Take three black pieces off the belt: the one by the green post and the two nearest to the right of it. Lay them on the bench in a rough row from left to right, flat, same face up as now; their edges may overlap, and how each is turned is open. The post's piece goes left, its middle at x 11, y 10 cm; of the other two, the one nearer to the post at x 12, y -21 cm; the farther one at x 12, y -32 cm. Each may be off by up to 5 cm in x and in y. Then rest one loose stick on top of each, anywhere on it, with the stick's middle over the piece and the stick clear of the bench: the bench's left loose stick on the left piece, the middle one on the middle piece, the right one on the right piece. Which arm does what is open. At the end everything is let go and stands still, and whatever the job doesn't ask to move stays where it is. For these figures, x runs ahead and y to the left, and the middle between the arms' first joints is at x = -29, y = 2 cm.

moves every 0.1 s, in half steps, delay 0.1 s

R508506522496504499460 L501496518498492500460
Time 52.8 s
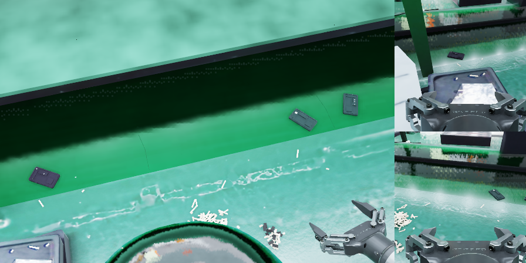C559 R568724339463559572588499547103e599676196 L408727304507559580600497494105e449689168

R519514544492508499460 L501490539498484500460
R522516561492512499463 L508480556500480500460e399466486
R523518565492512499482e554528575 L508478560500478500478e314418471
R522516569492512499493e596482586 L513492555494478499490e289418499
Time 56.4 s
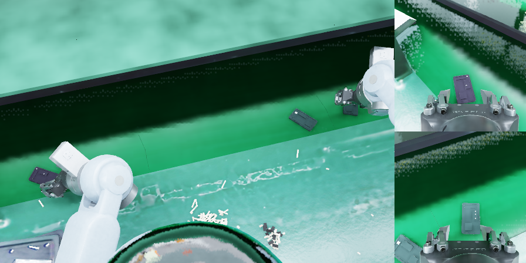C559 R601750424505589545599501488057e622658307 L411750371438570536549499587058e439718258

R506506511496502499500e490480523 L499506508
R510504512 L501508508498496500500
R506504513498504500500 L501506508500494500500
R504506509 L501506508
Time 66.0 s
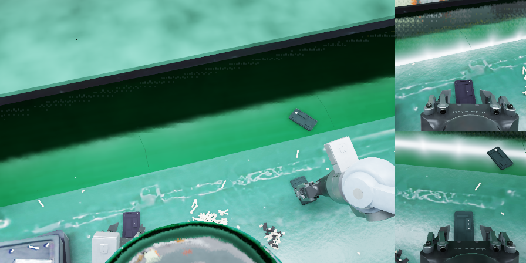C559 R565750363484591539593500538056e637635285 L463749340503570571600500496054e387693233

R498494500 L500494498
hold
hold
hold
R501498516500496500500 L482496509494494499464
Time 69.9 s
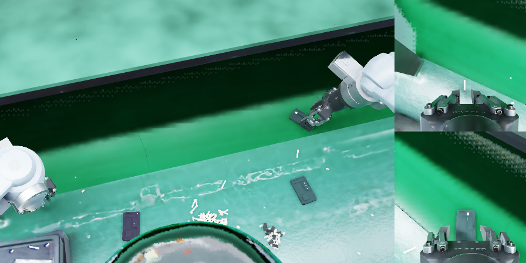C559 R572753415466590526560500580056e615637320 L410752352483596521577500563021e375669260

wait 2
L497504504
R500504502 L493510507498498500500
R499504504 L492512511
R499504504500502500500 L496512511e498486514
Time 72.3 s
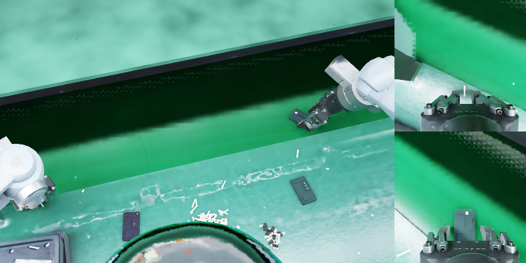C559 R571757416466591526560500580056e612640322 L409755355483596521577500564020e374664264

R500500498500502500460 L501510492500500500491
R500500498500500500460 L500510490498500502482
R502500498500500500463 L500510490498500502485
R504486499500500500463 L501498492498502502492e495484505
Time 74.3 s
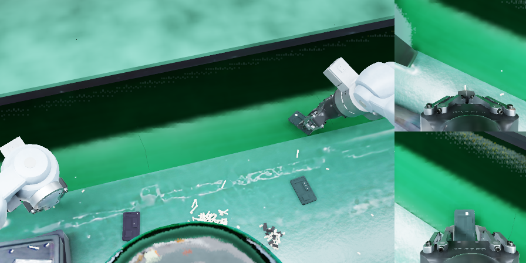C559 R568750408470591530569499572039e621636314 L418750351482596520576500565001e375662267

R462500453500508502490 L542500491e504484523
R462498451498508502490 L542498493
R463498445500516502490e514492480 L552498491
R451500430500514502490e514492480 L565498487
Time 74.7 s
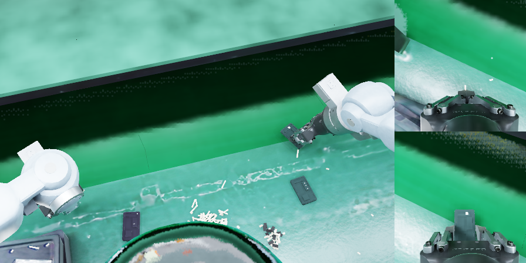C559 R561750398473590533576499564039e625636309 L427750349482596520576500565001e376661271

R466500449500508500490 L542500491e509486528
R466498453500508502490 L540500491e509480530
R463500445500516502490 L548498492
R453500431498516502490 L565498487
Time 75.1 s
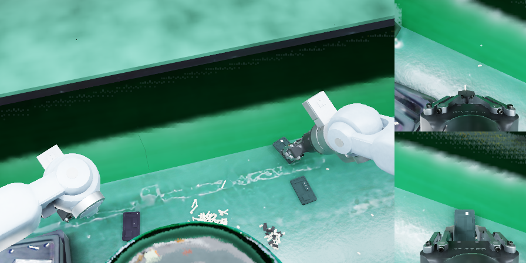C559 R555750387477590536583499556039e627635305 L436750347482596521576500565001e379660277

R464498451498508502490 L543500489
R465498455500508502490 L540500491e514478535
R465498447502516502490e497498504 L549500488e521472544
R454500429500516502490e495500507 L563496491
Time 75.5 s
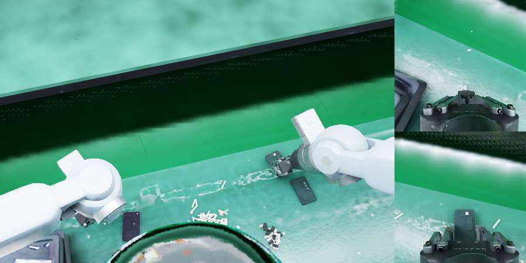C559 R549750377480590538588499547038e628636304 L446750345482596520576500565001e383660283

R466500449498508500490 L542498491
R464500451498508502490 L540500491
R463500447500516502490 L547500488e527476541
R455502435500514502490 L555500487e532470548
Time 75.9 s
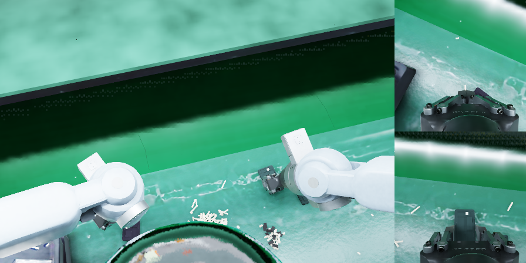C559 R544750367485590540593499537038e627636306 L456750342483596520576500565001e388659290

R465514455500506502490 L535506496
R477526471500502502490 L525520496
R492522488 L511520498
R497514493 L504512501e506478513
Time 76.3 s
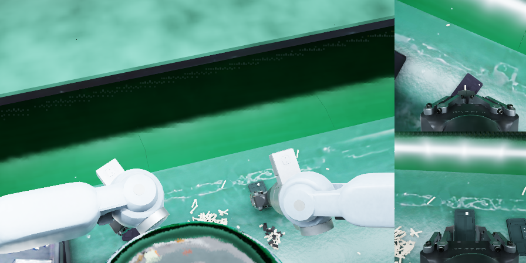C559 R538753359486590541595500532038e624639309 L463752341483596520577500564001e392657296

R500506502500500500519 L499504504500498498514e503468515
R498504500498500500519 L499498506502500500510
R498488500500500500516 L499486506502500500507
R498474502500500500506 L500474502
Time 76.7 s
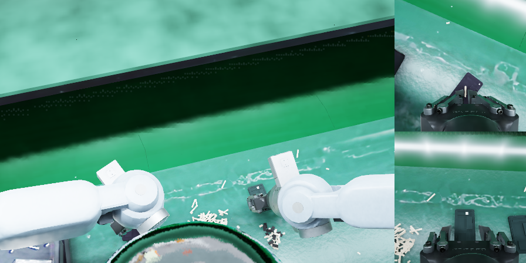C559 R538754358486590540595500532053e624640309 L463753341483596520577500564009e393653298

R498468498 L490460490500500500540
R499468496e514500480 L476458477500500500540
R499482494e511506486 L467452468500500500540
R497496495 L466448465500502500540e461454467
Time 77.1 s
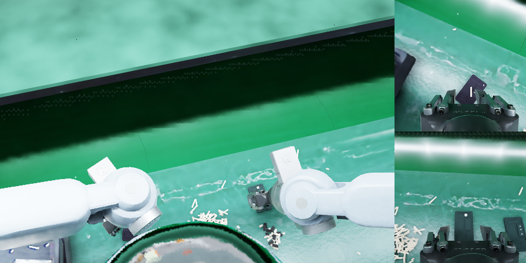C559 R538748358486590540595500532056e626639307 L459745338483596520576500565042e389649295

L476458473500502500540e472458477
L478462476502502500540
L474464473500500500528
L476466475500500500516
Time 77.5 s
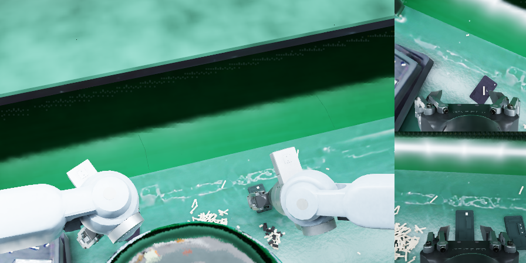C559 R538748357486591540595500532056e626639306 L453737332482596520576500564092e383642289

L485474483500502498506
L488480486
L488482490e490472488
L492484490e495470493
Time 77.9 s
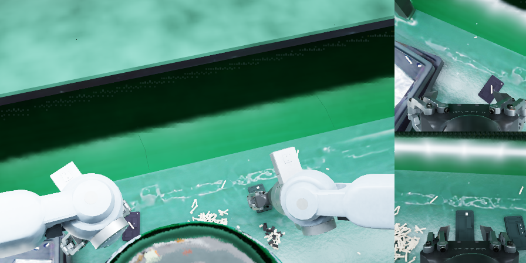C559 R538748357486590540595500532056e626639306 L449732329483597520577500564101e379639284

L491486494
L493490493
L495490493
L495490493
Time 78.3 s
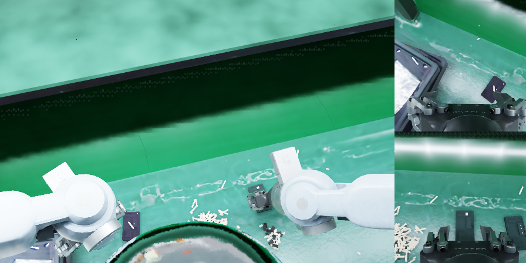C559 R538748357486590540595500532056e626639306 L448729327483596520577500564101e377635282

L493490495
L495492495
L498496498e502488502
Le503488505
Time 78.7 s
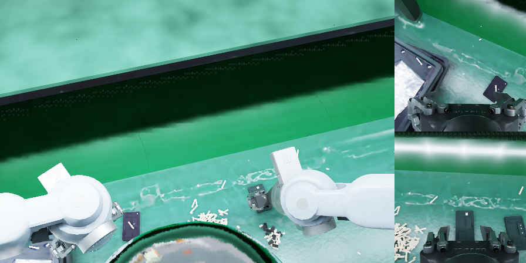C559 R538748357486590540595500532056e626639306 L446728326483596520577500564101e376634280

hold
hold
hold
R493500505498508500463
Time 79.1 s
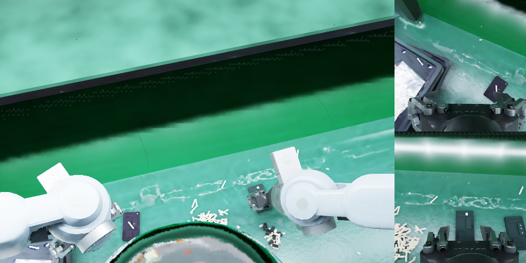C559 R538748357486590540595500532056e626639307 L446727326483596520577500564101e376633280

R484500507498514500463
R471500513496522501473
R465504514492530501491
R458504521492534501500
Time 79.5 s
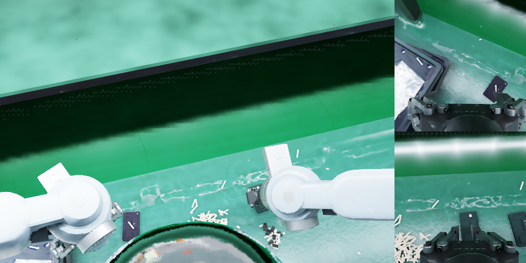C559 R534748358491592539598501519021e621641313 L446727326483596520577500564101e376633280

R459504523492534501500
R461504524492534501500
R461504524494534501500e441530544
R464506520494532499500e444526539
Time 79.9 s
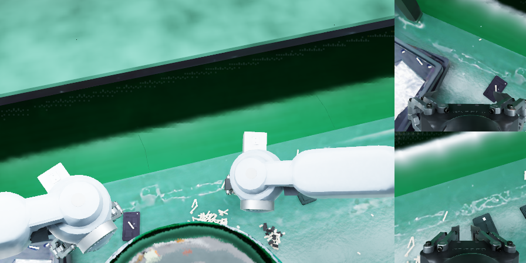C559 R525749362500594534600502493020e609645324 L446727326483596520577500564101e376633280

R469508517494528499500
R475504516496522501500
R488502510498512500500
R492504509498510500500
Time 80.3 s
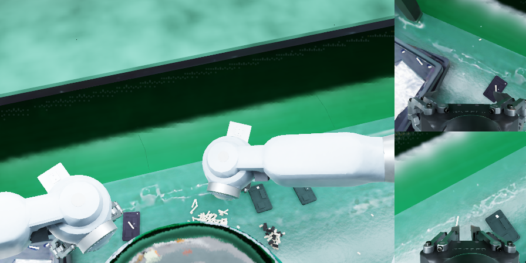C559 R519750364506595529597502476020e599649330 L446727326483596520577500564101e376633280

R489506506496512499500
R488504508496512499500e477494514
R490502508498510502500e479492513
R492502513500510500500
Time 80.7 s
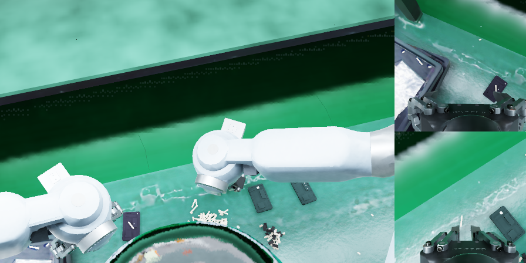C559 R517751365508596526595501468020e595650333 L446727326483596520577500564101e376633280

R492504509498510500500
R491504504498508500500
R497502506
hold
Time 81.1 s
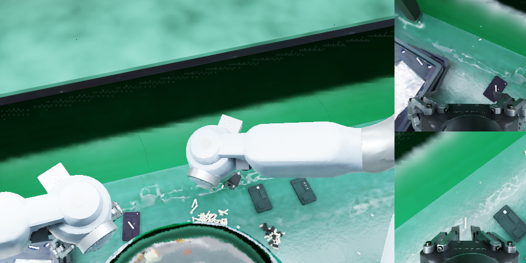C559 R515751366509596525593501463020e593650334 L446727326483596520577500564101e376633280

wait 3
R504504503
R506510503500504500500
R507512505
R507512505500504500500
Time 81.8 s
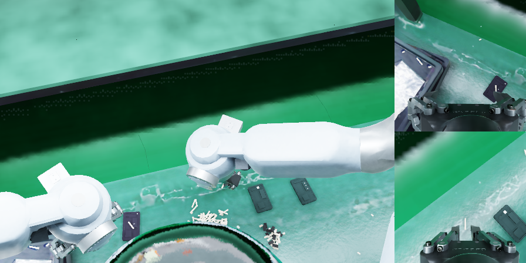C559 R516752367510596525592500461020e592651334 L446727326483596520577500564101e376633280

R505508505
R504506503
R500506500
R500508500
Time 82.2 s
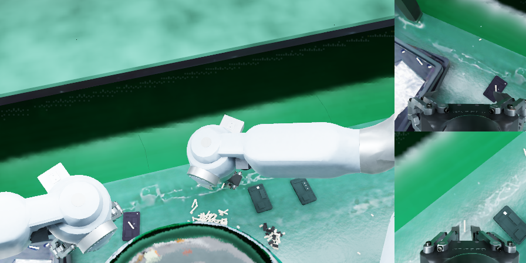C559 R516754367510596524591500460020e592651334 L446727326483596520577500564101e376633280

R500506500
R502506500
R502506502
R502506500
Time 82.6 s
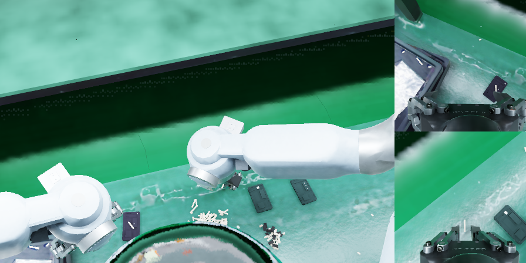C559 R516754367510596524591500460020e592652334 L446727326483596520577500564101e376633280

R500506498
R500504498
R500504498
R500504498
R500504498
R500504498
R500504498
R500504498
R500504498
R501506496500500500493
R501508494500500500493
R501508494500498500483
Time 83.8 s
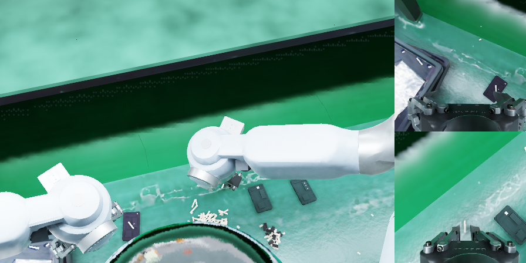C559 R516755368510596525591501459016e592652334 L446727326483596520577500564101e376633280

R503508494500498500486
R505496495498500500494
R507484495
R513472494
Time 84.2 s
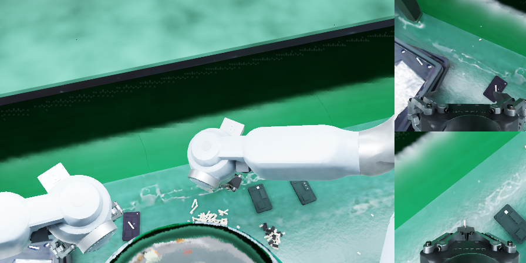C559 R517755367510596524591500460002e593652334 L446727326483596520577500564101e376633280

R517466497
R511478498
R502490498
hold
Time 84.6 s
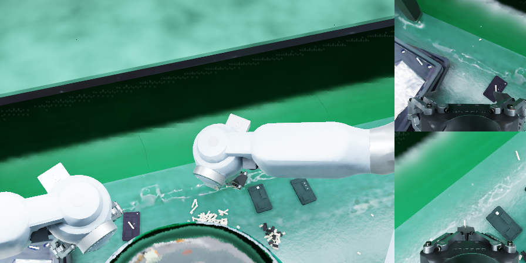C559 R519751366510597524591500460002e596649333 L446727326483596520577500564101e376633280

hold
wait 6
R523500494500496500500
R548498484500492500500
R563500477500490500500
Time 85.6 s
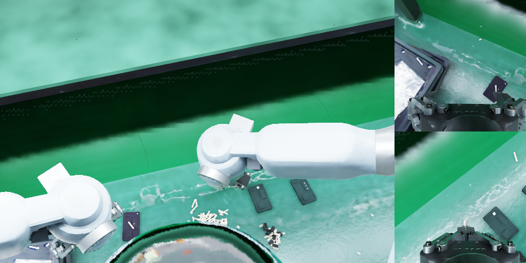C559 R522750365510597524592501461002e599648331 L446727326483596520577500564101e376633280

R561500474500488500500
R555500475500490500500
R536500482500494500500
R524510488500494500500
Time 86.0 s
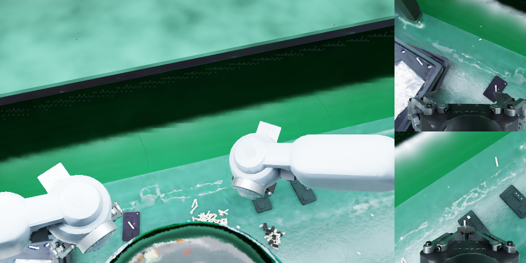C559 R534750361508596525594501467002e610646324 L446727326483596520577500564101e376633280

R522518492
R518516489
R507512493
R500510498
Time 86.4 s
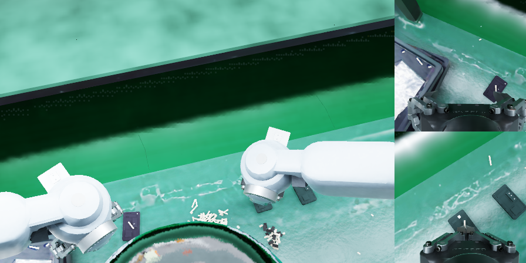C559 R538751360508596526595501469002e613645321 L446727326483596520577500564101e376633280

R500508498500498500514
R500504498500498500511
R500490498498500500507
R500476498
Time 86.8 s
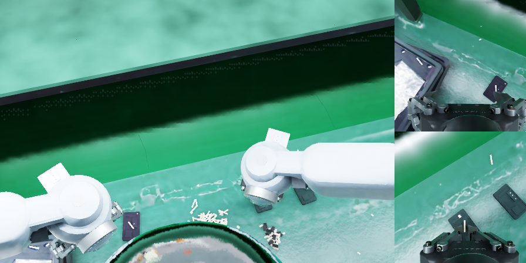C559 R538752359507596525595501469011e613645321 L446727326483596520577500564101e376633280

R498474500
R495484493
R497494491
R499498496
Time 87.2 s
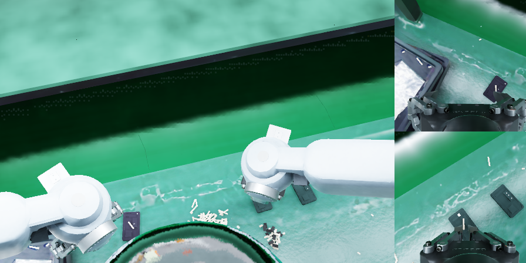C559 R538748358508597525595500469011e614644320 L446727326483596520577500564101e376633280

hold
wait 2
R515500519502498500508
R530502536502496500508
R545504553500496498506
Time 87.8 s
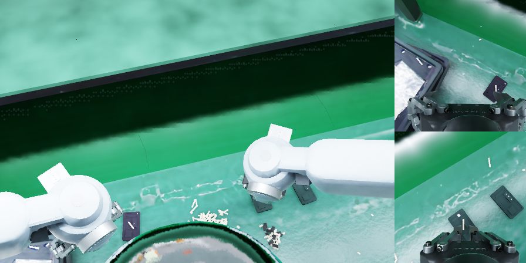C559 R539748360507597525596501471015e615643319 L446727326483596520577500564101e376633280

R549504557500496498500
R552504560500496500500
R553506558
R554506560500498498500
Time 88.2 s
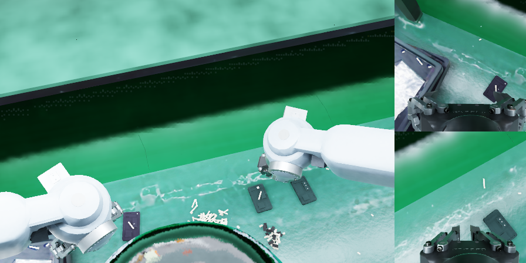C559 R548748371506597525597501475019e619642316 L446727326483596520577500564101e376633280

R549506555502496498500e511510486
R534504537e510512488
R526508525500500500500
R522508526500496500500
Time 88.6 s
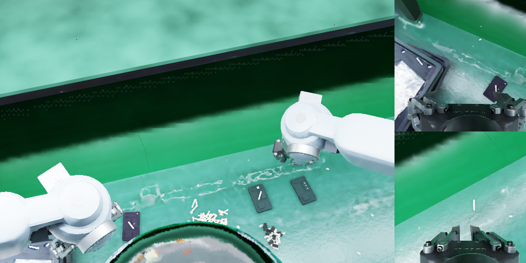C559 R556749380506596526597500477019e621642313 L446727326483596520577500564101e376633280

R525506529
R522506522
R519506520500500500500
R516504515
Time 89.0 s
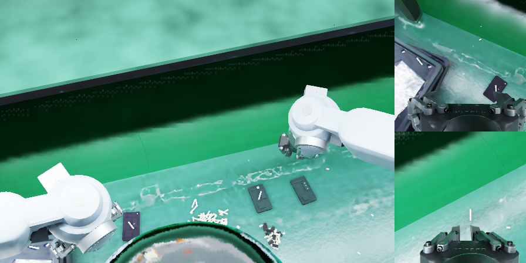C559 R560750384505596526598500479019e621642313 L446727326483596520577500564101e376633280

R512504512
R510504512500498500500
R510504512
R510504510
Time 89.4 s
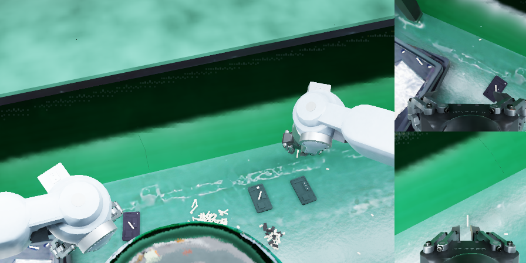C559 R562751387505596526598501480019e621642313 L446727326483596520577500564101e376633280

R509504508
R505504505
R504502503
hold
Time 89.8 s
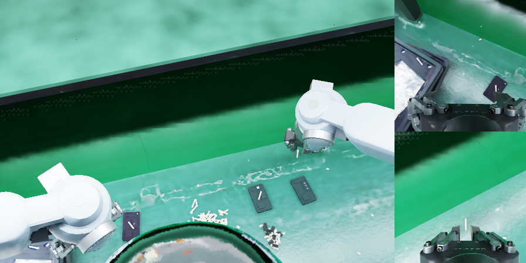C559 R563751388505596526598501479019e621642313 L446727326483596520577500564101e376633280

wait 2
R502508500
R504514503
R504516503498502500500
R502516500
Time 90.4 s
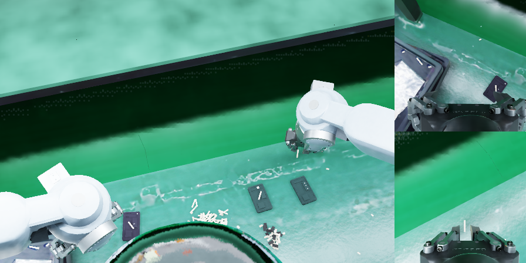C559 R564752389505596526598501479019e621642313 L446727326483596520577500564101e376633280

R500510500
R500508498
R498508500
R498508500
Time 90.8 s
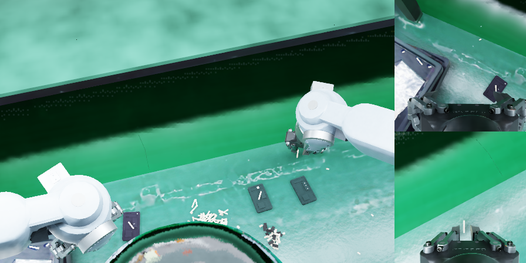C559 R564754389505596526598500479019e620643314 L446727326483596520577500564101e376633280

R498508500
R500508498
R499508496
R498506498
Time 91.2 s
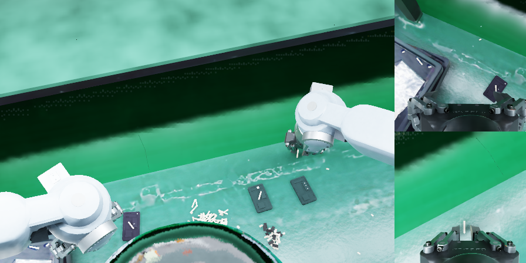C559 R564755389505596526598500479019e620643314 L446727326483596520577500564101e376633280

R499504496
R499504496
R499504496
R499504496
R499504496
R499504496
R499504496
R499506494500500500494
R499508492500500500494
R499508492498500500483
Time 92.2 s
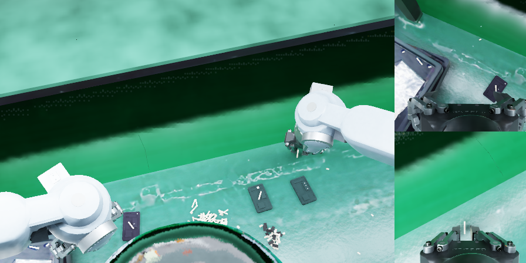C559 R564755389505596527598500478016e620643314 L446727326483596520577500564101e376633280

R499508492498500500486
R497496491498500500494
R497484491
R499474486
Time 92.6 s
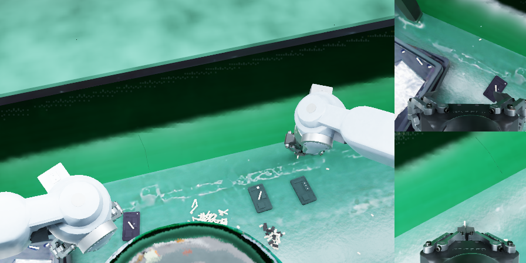C559 R564755388506596526598500478001e620643314 L446727326483596520577500564101e376633280

R501466484
R497476491
R496488499
R500494502
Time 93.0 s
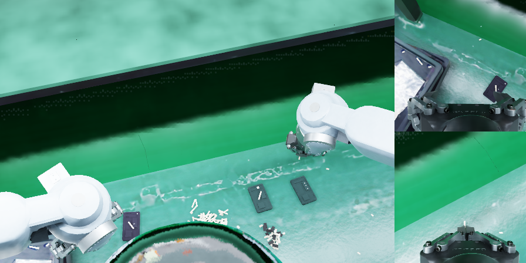C559 R564751385506597525598500478001e622642312 L446727326483596520577500564101e376633280

R500496502
R502496502
R502496502
R500496502
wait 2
